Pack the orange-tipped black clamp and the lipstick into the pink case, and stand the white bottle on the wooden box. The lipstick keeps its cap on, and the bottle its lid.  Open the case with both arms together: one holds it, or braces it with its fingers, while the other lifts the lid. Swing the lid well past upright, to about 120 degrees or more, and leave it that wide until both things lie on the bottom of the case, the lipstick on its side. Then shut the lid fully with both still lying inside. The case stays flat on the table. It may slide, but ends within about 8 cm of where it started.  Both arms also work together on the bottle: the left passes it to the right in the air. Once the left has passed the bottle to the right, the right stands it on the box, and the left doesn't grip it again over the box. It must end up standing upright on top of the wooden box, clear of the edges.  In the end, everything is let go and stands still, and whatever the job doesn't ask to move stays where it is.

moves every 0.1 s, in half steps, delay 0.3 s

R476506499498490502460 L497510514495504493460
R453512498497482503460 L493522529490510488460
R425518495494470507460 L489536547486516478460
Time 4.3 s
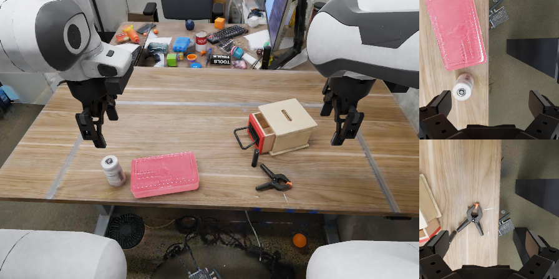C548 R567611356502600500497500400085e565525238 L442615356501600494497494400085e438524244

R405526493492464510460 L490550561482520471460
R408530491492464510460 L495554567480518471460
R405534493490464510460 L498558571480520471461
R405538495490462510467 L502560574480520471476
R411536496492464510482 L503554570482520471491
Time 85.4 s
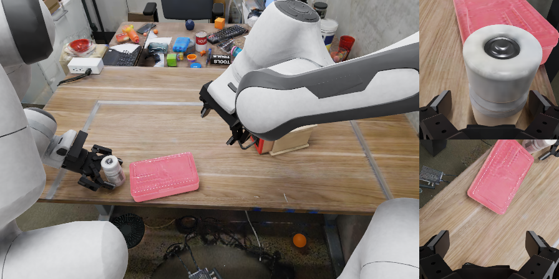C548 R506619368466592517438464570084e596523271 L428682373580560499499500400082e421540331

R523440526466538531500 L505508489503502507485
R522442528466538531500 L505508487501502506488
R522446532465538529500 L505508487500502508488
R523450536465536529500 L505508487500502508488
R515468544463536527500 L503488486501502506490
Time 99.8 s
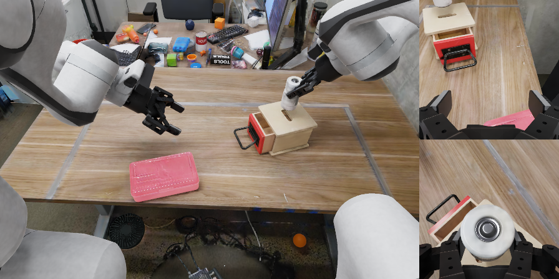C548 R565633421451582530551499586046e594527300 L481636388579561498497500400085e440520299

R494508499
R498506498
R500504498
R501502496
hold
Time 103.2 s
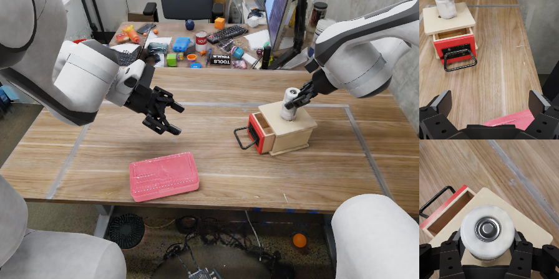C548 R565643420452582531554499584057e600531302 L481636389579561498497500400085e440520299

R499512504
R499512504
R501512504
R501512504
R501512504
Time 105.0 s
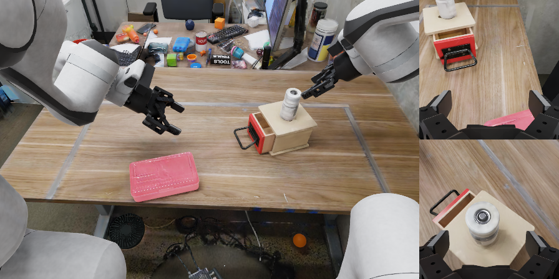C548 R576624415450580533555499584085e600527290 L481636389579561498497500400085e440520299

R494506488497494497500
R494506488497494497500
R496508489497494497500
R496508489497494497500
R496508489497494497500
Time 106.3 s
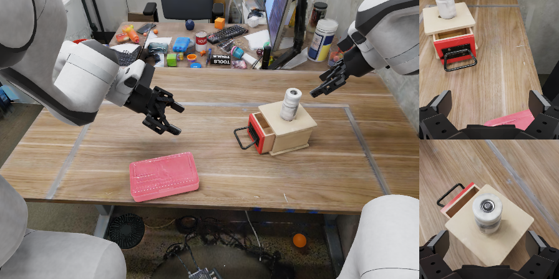C548 R578623412451582530552500585085e596524286 L481636389579561498497500400085e440520299

R500496502
R502496500
R502496500
R502496500
R502496500
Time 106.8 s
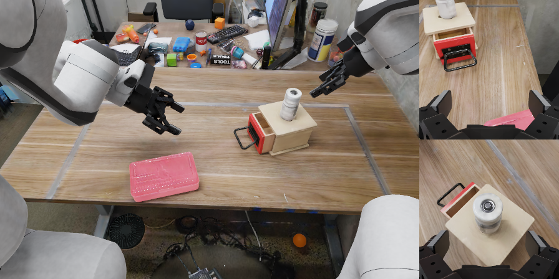C548 R577623412451582530552500585085e595524286 L481636389579561498497500400085e440520299

R502496500
hold
hold
hold
R498496502
hold
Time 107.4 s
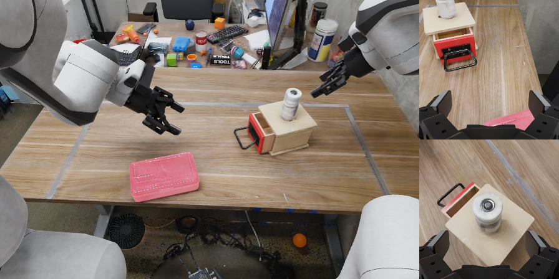C548 R578623412451582530553501585085e595524286 L481636389579561498497500400085e440520299

hold
hold
hold
hold
hold
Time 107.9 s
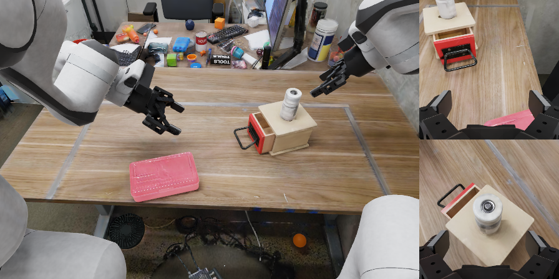C548 R578623412451582530552500585085e595524286 L481636389579561498497500400085e440520299

hold
hold
hold
hold
hold
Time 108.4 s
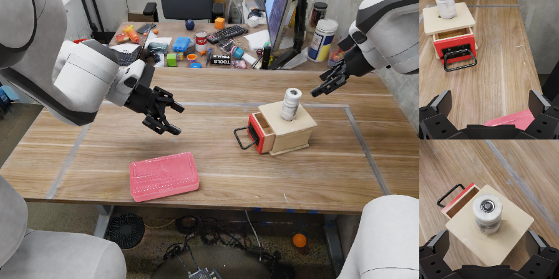C548 R578623412451582530552500585085e595524286 L481636389579561498497500400085e440520299

hold
hold
hold
hold
hold
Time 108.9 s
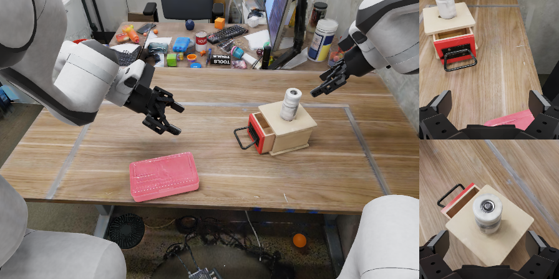C548 R578623412451582530552500585085e595524286 L481636389579561498497500400085e440520299

done
